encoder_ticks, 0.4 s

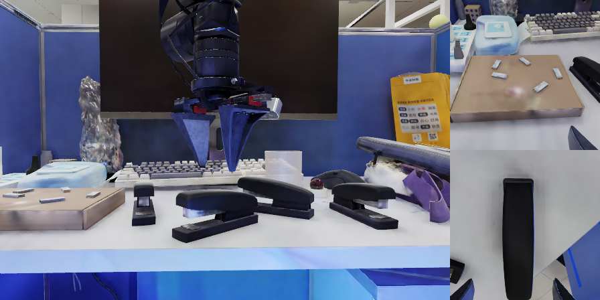R joints 41 136 133 -85 1 89, 347 9 90, 0 0 -100, -73 -68 1, 59. L joints -4 2 2 -11 -2 0, 240 290 117, 97 -5 -23, -5 -100 2, 88. Camera -32 -5 117, 100 1 -4, 1 -100 0
2513,3597,3563,1083,2054,3061,59,2006,2070,2073,1924,2028,2050,88

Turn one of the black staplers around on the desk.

2512,3594,3561,1071,2054,3063,58,2006,2070,2073,1924,2028,2050,88
